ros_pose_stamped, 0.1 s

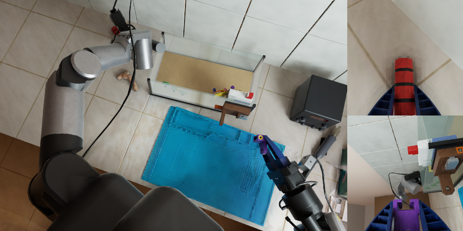R 422 -92 189, 39 92 4, -10 9 -99, 32. L 469 568 9, 19 68 -71, 96 -28 -1, 24. Camera 127 12 1055, 21 17 -96, 64 -77 0
right_pose: {position: {x: 0.4220, y: -0.0917, z: 0.1891}, orientation: {x: -0.668, y: 0.180, z: -0.096, w: 0.715}}
right_gripper: {position: 0.0319}
left_pose: {position: {x: 0.4692, y: 0.5685, z: 0.0090}, orientation: {x: -0.740, y: -0.554, z: -0.302, w: 0.232}}
left_gripper: {position: 0.0237}

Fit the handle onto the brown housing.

right_pose: {position: {x: 0.4219, y: -0.0917, z: 0.1890}, orientation: {x: -0.668, y: 0.179, z: -0.097, w: 0.716}}
right_gripper: {position: 0.0000}
left_pose: {position: {x: 0.4683, y: 0.5684, z: 0.0089}, orientation: {x: -0.740, y: -0.554, z: -0.302, w: 0.232}}
left_gripper: {position: 0.0000}
